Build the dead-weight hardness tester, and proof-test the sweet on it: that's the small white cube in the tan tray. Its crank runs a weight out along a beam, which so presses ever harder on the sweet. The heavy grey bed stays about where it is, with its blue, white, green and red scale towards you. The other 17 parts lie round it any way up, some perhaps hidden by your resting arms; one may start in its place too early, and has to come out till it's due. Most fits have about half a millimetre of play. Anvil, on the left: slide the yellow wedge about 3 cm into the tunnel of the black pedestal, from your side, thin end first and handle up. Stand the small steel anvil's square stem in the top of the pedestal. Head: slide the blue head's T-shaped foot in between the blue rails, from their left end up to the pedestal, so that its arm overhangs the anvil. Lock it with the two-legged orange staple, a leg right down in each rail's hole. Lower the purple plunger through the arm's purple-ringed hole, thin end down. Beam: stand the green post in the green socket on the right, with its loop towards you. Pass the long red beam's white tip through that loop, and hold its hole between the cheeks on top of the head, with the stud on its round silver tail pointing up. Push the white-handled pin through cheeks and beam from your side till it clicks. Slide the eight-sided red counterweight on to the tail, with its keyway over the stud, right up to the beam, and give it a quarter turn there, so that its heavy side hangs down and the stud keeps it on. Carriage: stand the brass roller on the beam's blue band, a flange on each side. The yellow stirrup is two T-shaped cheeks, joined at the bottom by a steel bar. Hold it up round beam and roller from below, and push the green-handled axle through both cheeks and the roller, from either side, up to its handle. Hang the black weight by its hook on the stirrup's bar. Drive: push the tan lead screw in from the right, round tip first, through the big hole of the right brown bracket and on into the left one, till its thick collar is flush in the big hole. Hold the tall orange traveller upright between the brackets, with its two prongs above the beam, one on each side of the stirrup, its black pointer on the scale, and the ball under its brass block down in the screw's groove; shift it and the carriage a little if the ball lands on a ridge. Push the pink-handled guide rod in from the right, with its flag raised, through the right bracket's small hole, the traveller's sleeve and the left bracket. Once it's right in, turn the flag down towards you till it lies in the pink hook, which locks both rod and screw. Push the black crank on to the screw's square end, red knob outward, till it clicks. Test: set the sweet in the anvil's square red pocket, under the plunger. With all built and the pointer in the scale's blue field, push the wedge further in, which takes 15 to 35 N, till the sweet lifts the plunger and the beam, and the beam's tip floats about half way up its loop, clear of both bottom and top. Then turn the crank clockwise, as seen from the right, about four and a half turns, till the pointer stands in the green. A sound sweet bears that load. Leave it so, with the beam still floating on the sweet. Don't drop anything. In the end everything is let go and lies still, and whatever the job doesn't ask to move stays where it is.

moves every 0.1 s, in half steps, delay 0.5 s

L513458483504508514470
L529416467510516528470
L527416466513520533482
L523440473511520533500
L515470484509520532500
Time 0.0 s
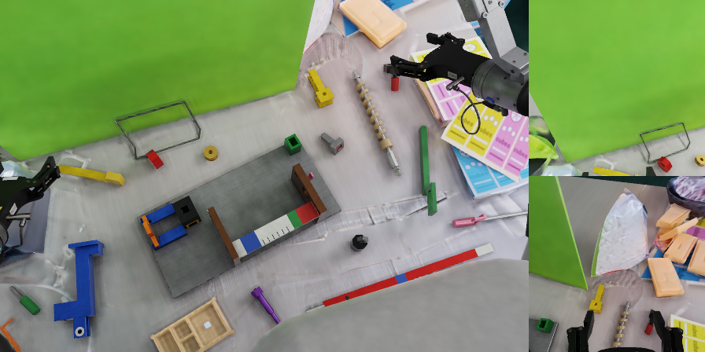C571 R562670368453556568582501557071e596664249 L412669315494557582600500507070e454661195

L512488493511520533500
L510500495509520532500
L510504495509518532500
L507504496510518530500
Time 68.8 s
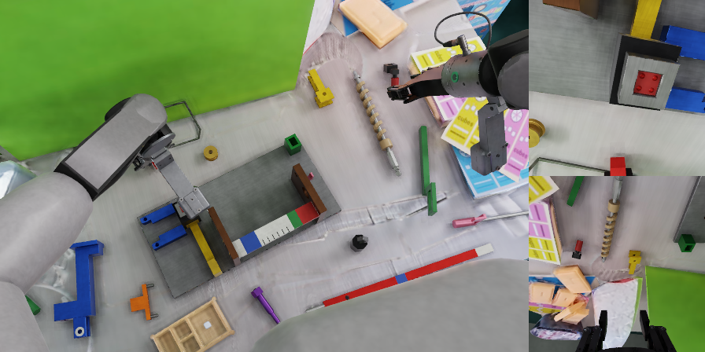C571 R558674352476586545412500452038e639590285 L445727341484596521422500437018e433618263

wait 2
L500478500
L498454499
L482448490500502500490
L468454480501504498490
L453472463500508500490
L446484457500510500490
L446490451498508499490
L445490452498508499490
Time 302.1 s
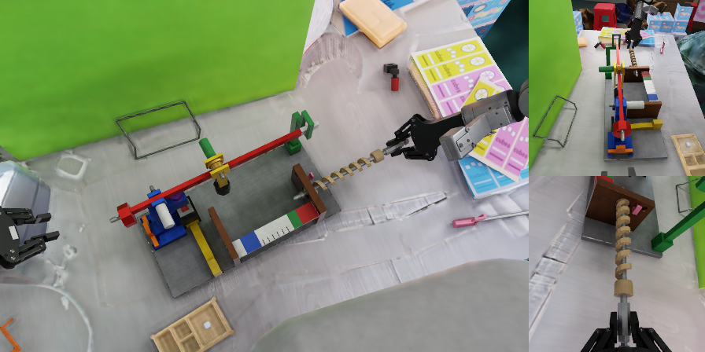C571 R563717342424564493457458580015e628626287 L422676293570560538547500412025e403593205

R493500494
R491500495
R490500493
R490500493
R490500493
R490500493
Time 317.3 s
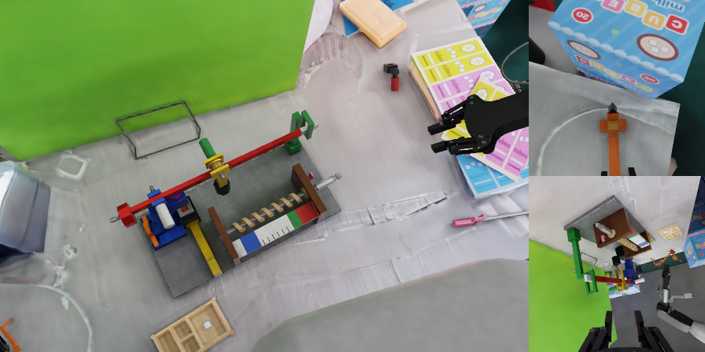C571 R565665324419557489501483401025e647587268 L393713243522593471420500440025e403598211

R516504501508494500500
R515504500508494500500
R511504499
R506502500
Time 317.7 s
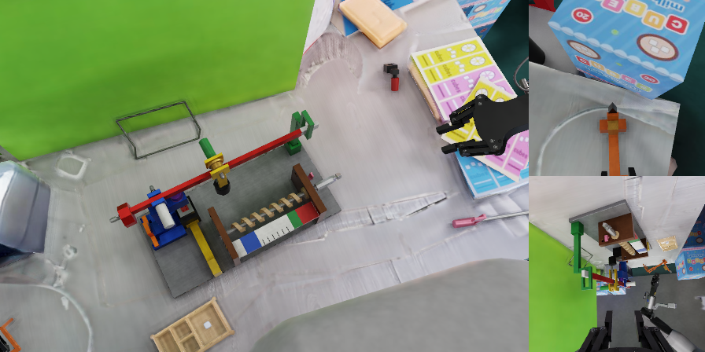C571 R569666324419557488511495401025e647586267 L393713243522593471420500440025e403598211

R504502499
hold
hold
hold
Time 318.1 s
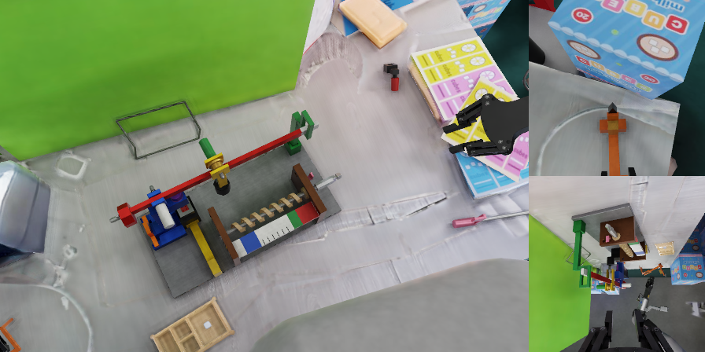C571 R571666324419557488515500401025e647586267 L393713243522593471420500440025e403598211

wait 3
L508522494
L513540491
L515542486500498500500
L511536484
L508530486
L505524489
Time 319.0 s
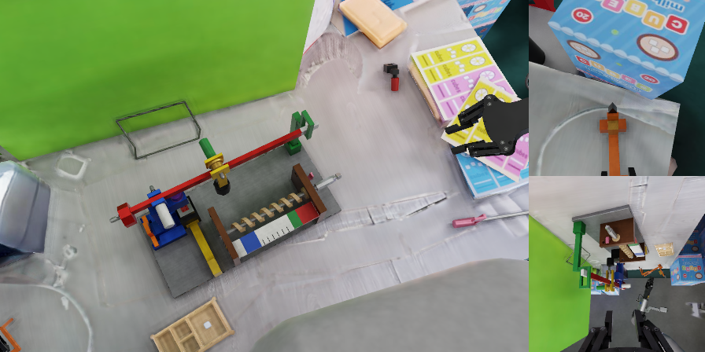C571 R572666324419557488514500401025e647586267 L393715243522594472420501440025e403599211

L504518493
L502514492
L504514493
L502514492
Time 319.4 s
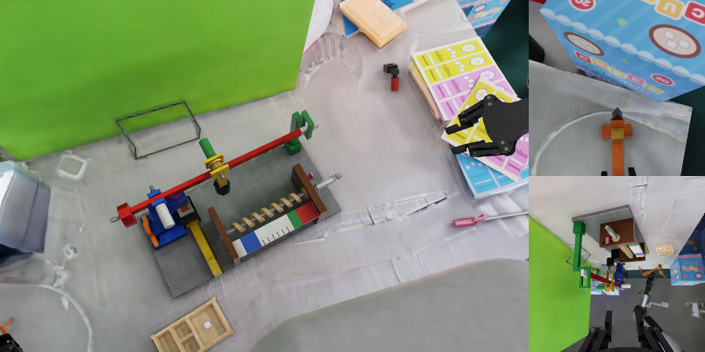C571 R572666324419557488514500401025e647586267 L395722241522594473421501439025e403601213

L504516493
L502514492
L502508494498500499474
L501504496498500499474
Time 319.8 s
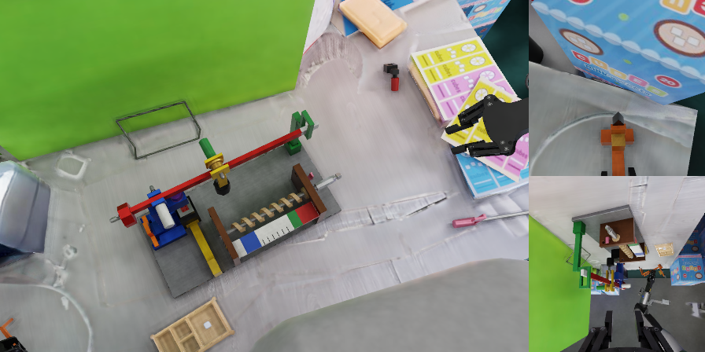C571 R572666324419557488514500401025e647586267 L396725240522594473421501439025e403602214

L502502499500500500485
L503502497500500500485
L503502497500500500485
hold
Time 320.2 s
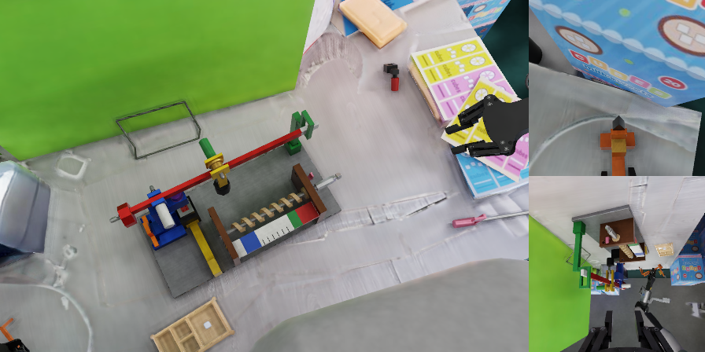C571 R572666324419557488514500401025e647586267 L396727239522593472421500439016e403603215

hold
hold
hold
hold
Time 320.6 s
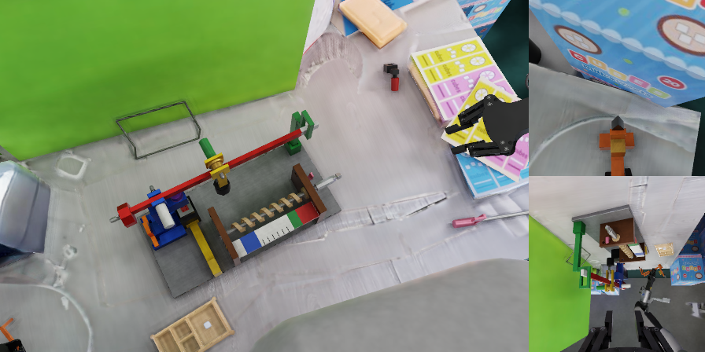C571 R572666324419557488514500401025e647586267 L396727239522593472421500439016e403603214

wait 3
L502480499
L502456499
L513436504
L527428508501500502490
L549420510503502505490
L563414512503502505490
L570414517503500505490
L571418521505502506490
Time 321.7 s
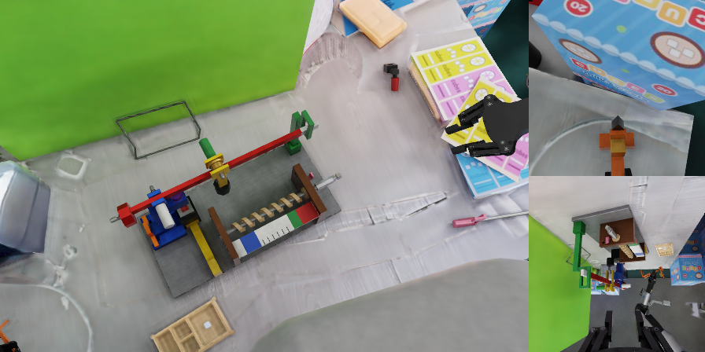C571 R572666324419557488514500401025e647586267 L397720238521593471421499439016e403600209

L570440525505504504490
L566462532507504504490
L559474528505502504490
L560480530506504502490
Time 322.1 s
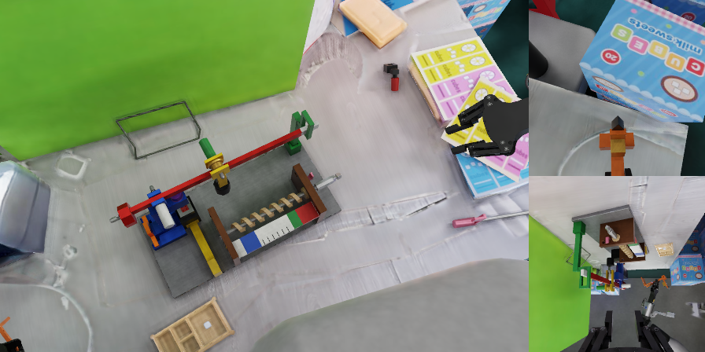C571 R572666324419557488514500401025e647586267 L408703239517594470421495439016e404594198

L562486537508506502490
L565488540508506502490
L541492525506504502490
L538492528508506502490
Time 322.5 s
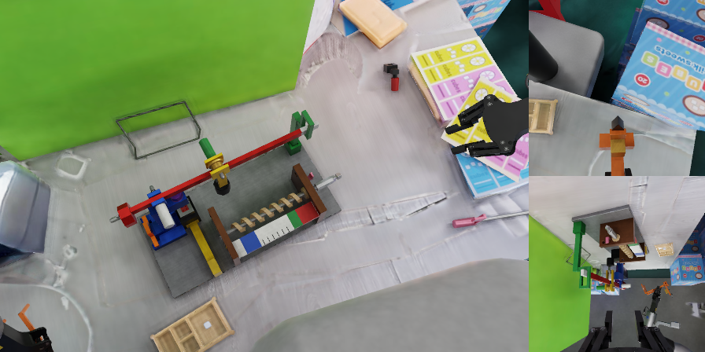C571 R572666324419557488514500401025e647586267 L422694244514595472421494440016e404593194

L549488540512506503490
L562484545514508502490
L538490528510504501490
L537490530510504501490
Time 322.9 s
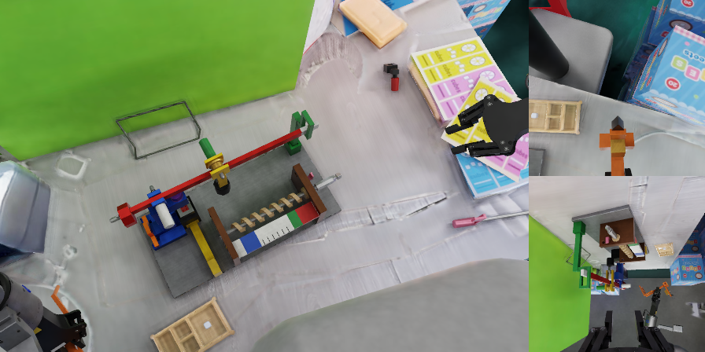C571 R572666324419557488514500401025e647586267 L433692250512596475419495442016e403593199

L546488541513506504490
L559484547515508505490
L538490528510506501490
L537492530510506501490
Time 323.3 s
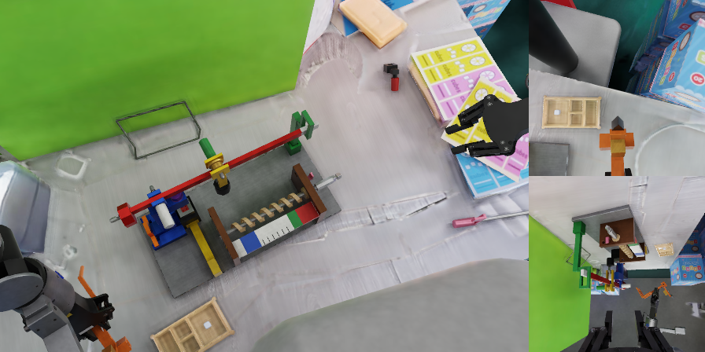C571 R572666324419557488514500401025e647586267 L442690257509598482417498444016e403592204

L546490541515506505490
L557488546517508505490
L557494548521508506490e508482563
L556498552525508507490e512484566
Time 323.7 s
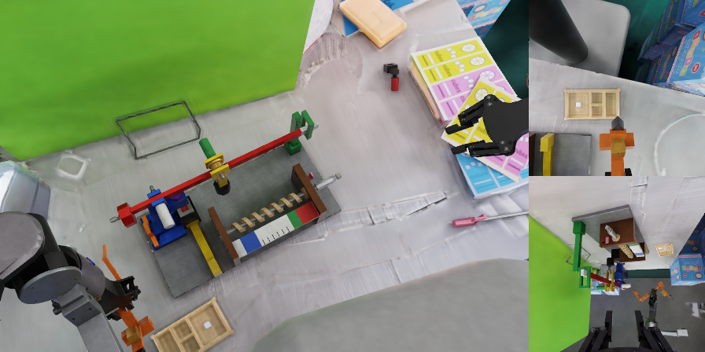C571 R572666324419557488514500401025e647586267 L450687264506599490415500447016e403591211

L546498541521506508490
L548502541524504509490
L552506549530504513490
L542506527519504508490
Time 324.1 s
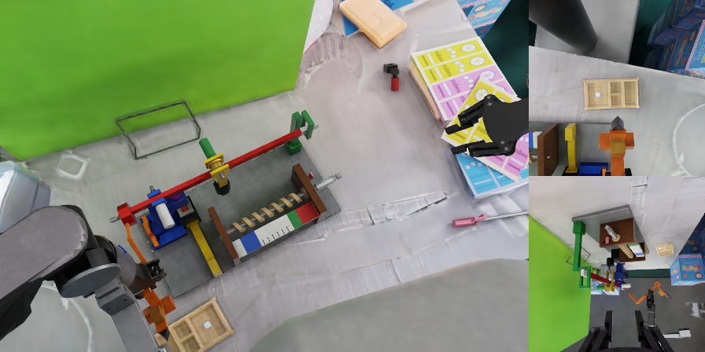C571 R572666324419557488514500401025e647586267 L460686274502600503414504450016e403590220

L542510527518504510490e535496579
L545514545526500516490e555500608
L553516547530504519490
L556518544530504519490
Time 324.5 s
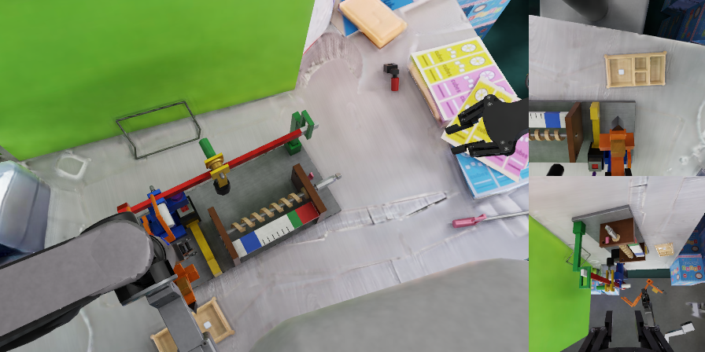C571 R572666324419557488514500401025e647586267 L468686285493597523412505452016e407588234

L537514522516502511490
L536520521516502511490e584496575
L536522540526498516490e622498595
L540530541527504521490
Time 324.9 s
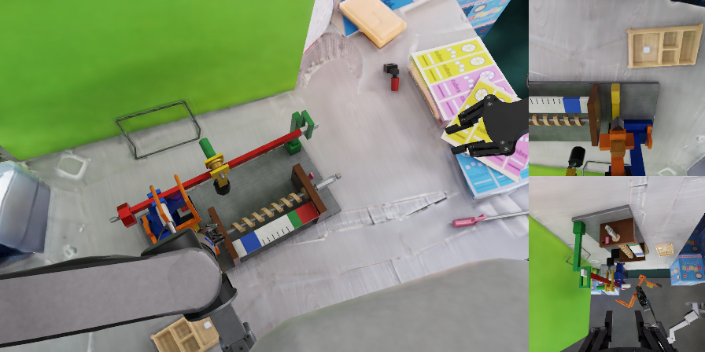C571 R572666324419557488514500401025e647586267 L477688294483590540412505453016e417589252

L533534531522502517490
L526532518515500513490
L515524521510500509490
L504516522507502506490
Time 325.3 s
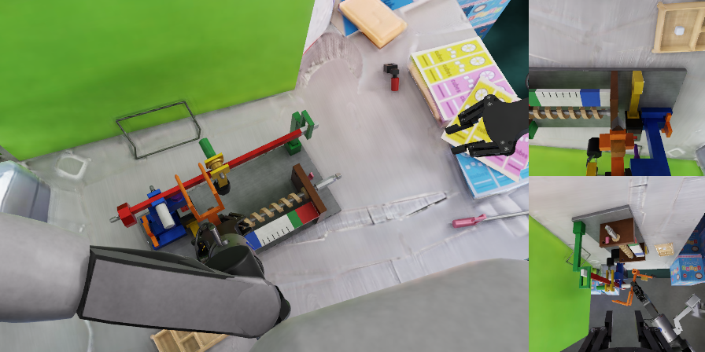C571 R572666324419557488514500401025e647586267 L484691301474580554412503453016e434592269

L497514518505500504490
L499508510
L500506508
L497504510
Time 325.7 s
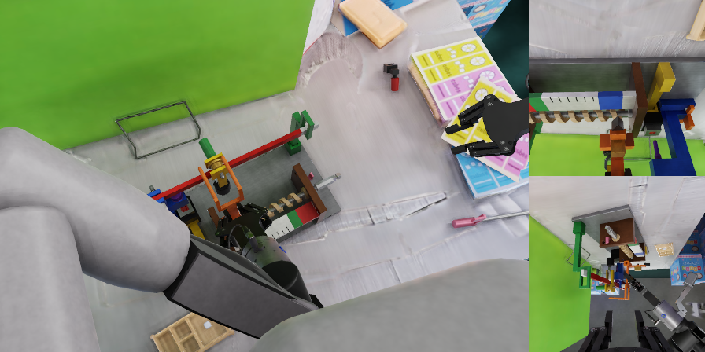C571 R572666324419557488514500401025e647586267 L489697307466569564412500453016e453595279

L495504511
L495504511e477512493
L497504512e476514491
L496504507
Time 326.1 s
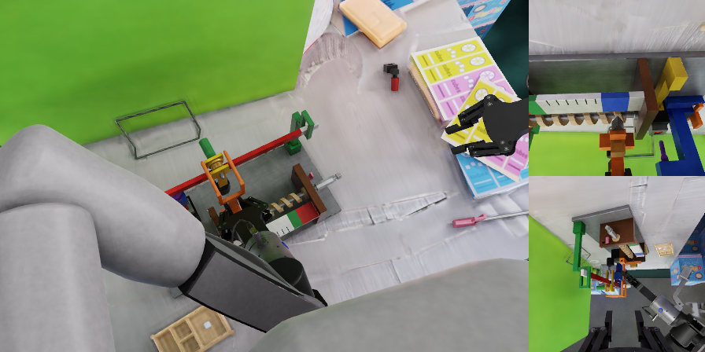C571 R572666324419557488514500401025e647586267 L488698310465567565411499454016e455597280

L499502504
hold
hold
hold
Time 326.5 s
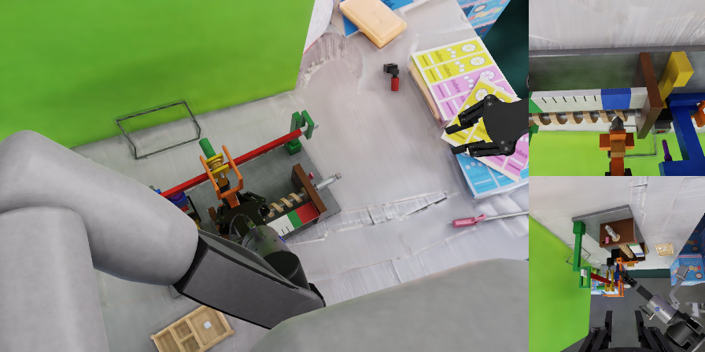C571 R572666324419557488514500401025e647586267 L487699312465567565411499454016e453598279

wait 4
L502504501
L502508501499500498490
L502510499
L499510498
L501510498
L500510500e491516495
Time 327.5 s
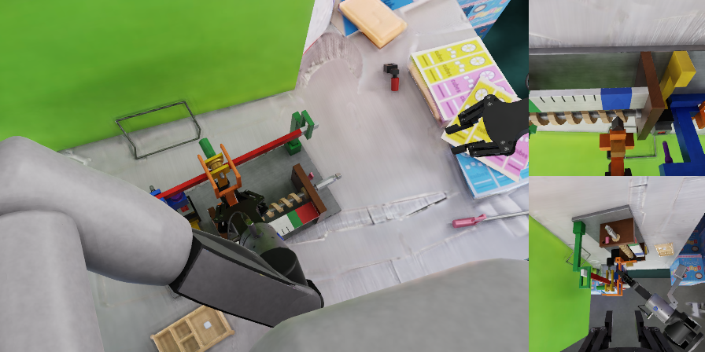C571 R572666324419557488514500401025e647586267 L486700313465567565412500453016e452599279

L500510500e489518495
L497512497
L499508496
L501504498
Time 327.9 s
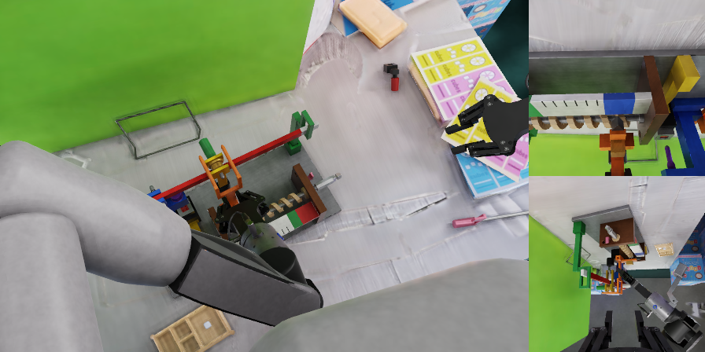C571 R572666324419557488514500401025e647586267 L487701313466568565412500453016e451601278

hold
hold
hold
hold
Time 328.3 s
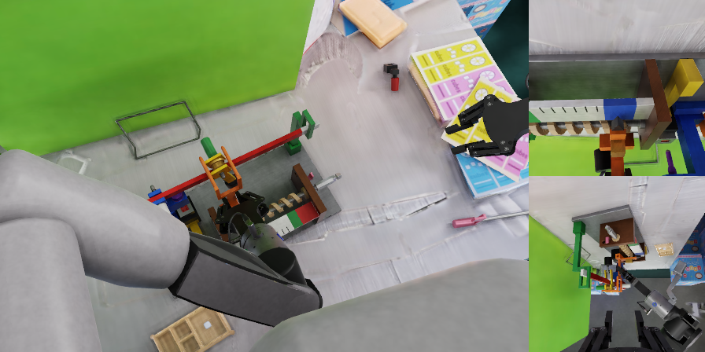C571 R572666324419557488514500401025e647586267 L487703313466568565412500453016e450603278

hold
hold
hold
hold
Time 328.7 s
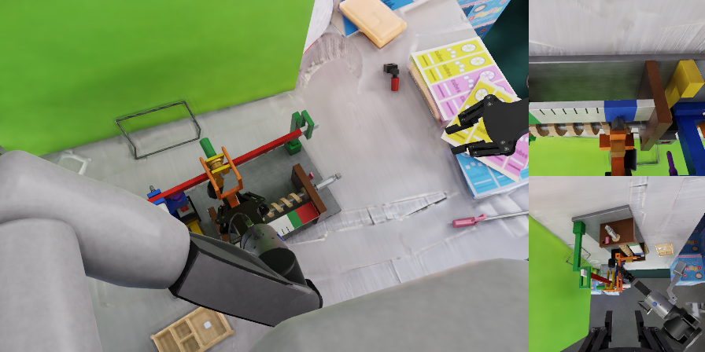C571 R572666324419557488514500401025e647586267 L487703313466568565412500453016e450603278

hold
hold
hold
hold
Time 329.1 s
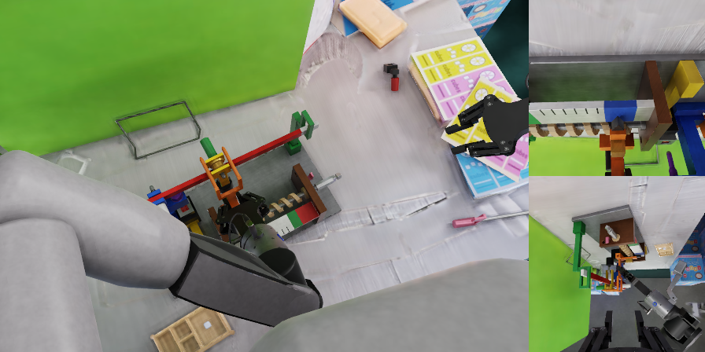C571 R572666324419557488514500401025e647586267 L487703313466568565412500453016e450603278

hold
hold
hold
hold
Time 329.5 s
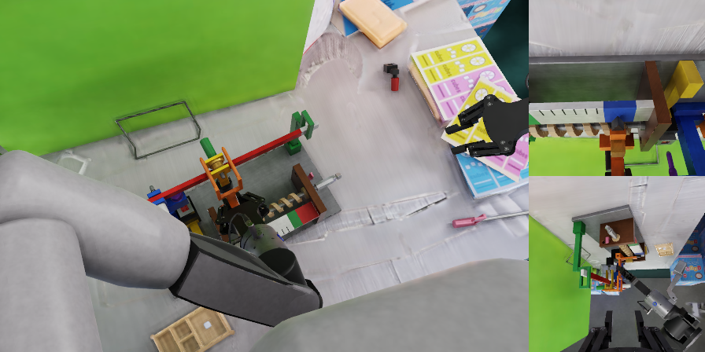C571 R572666324419557488514500401025e647586267 L487703313466568565412500453016e450603278

hold
hold
hold
hold
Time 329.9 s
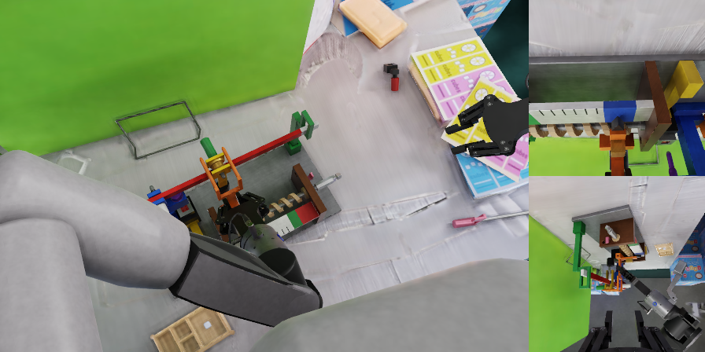C571 R572666324419557488514500401025e647586267 L487703313466568565412500453016e450603278

hold
hold
hold
hold
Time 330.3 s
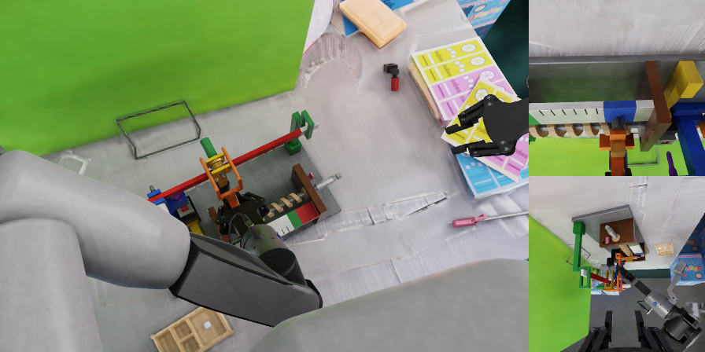C571 R572666324419557488514500401025e647586267 L487703313466568565412500453016e450603278

hold
hold
hold
hold
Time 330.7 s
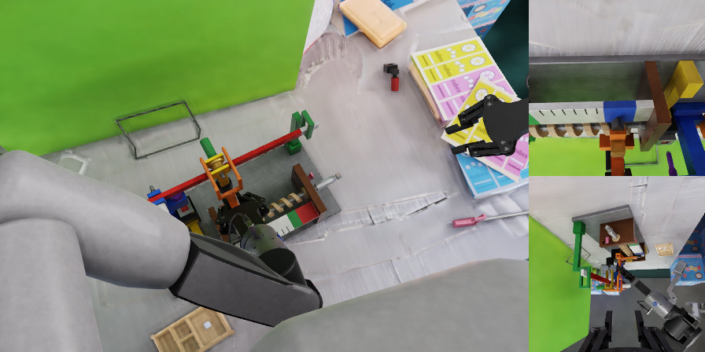C571 R572666324419557488514500401025e647586267 L487703313466568565412500453016e450603278

hold
hold
hold
hold
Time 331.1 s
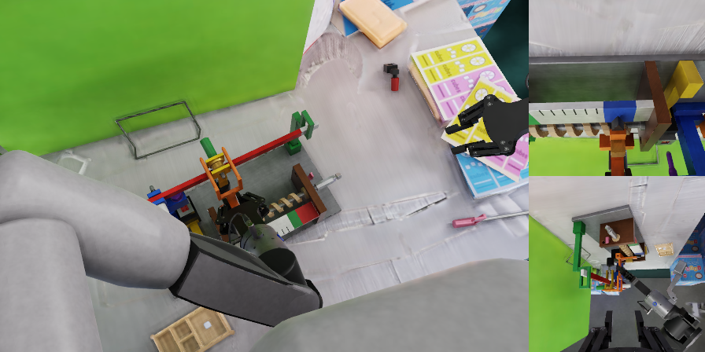C571 R572666324419557488514500401025e647586267 L487703313466568565412500453016e450603278

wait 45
R509524492503498484506
R519548485505498470506
R521550479506500466500
R521552479506500466500
R519550477504498466500
R519552477504498466500
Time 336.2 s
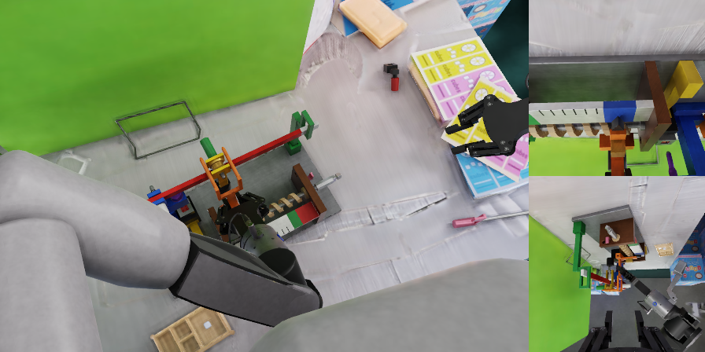C571 R573669324422562489515500401027e647585267 L487703313466568565412500453016e450603278

R519550478505498468500
R519552477503498468500
R518552476504498466500
R520558468502498465500
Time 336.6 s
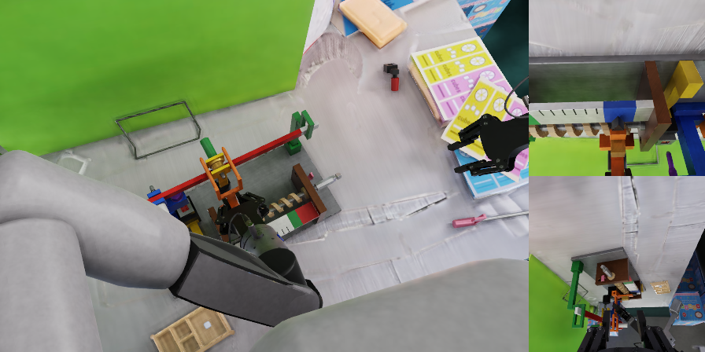C571 R578680320441580491515500401031e647582266 L487703313466568565412500453016e450603278

R527566460499498462500
R528568456499498460500
R526566455499496462500
R525562459500496465500e463518568
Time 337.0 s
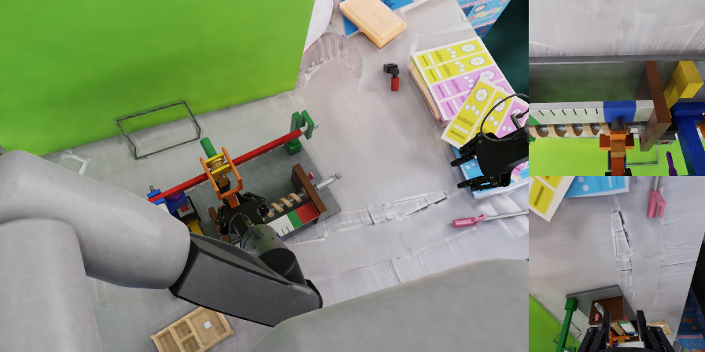C571 R583690319462592497514503401031e645580270 L487703313466568565412500453016e450603278

R513538470497498480500
R509534469497498482500
R515536484502500478500e456508558
R512538474499498481500e448506564
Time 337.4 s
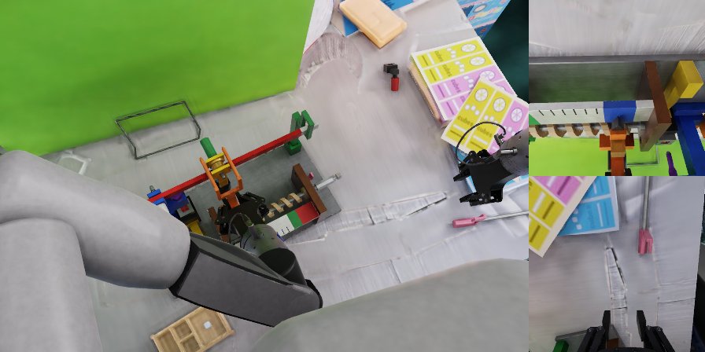C571 R589702315489599500515502401031e639576281 L487703313466568565412500453016e450603278

R511522483498496487500
R508518488499498489500
R508518494501500488500
R507518490499500489500
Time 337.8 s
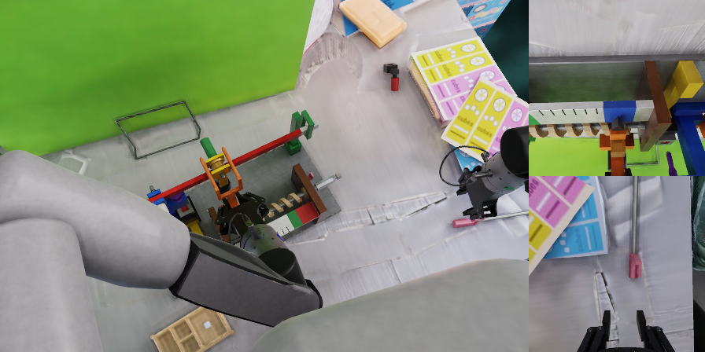C571 R591709311504600502514502401031e633579291 L487703313466568565412500453016e450603278

R507516492500500492500
R506514495500498492500
R506512493500498492500
R506512495500500492500
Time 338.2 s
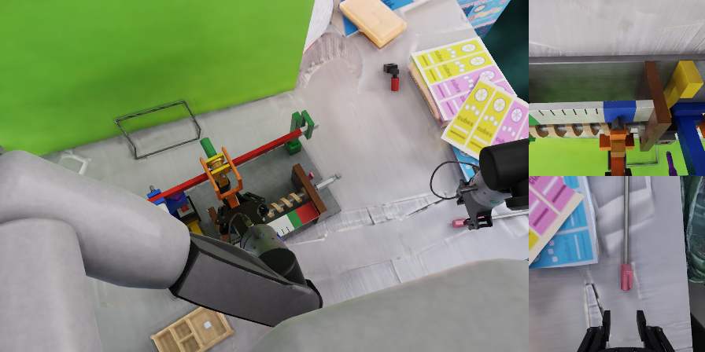C571 R594713309514599502515500401031e627581298 L487703313466568565412500453016e450603278

R506512493500500492500
R502506499
hold
hold
